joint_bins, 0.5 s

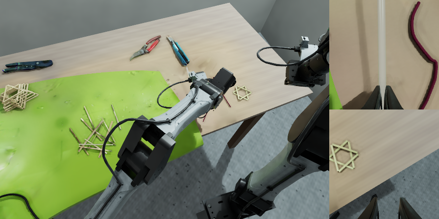R joints -46 103 90 -60 -7 -20, 296 -506 163, 30 -13 -95, -41 -91 -1, 22. L joints -57 150 132 -49 -22 -50, 381 -228 32, 52 -9 -85, -5 -100 8, 6. Camera 0 8 717, 48 -13 -87, -26 -96 0

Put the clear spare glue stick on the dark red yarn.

128 128 128 128 128 128 57 128 132 125 133 128 128 4
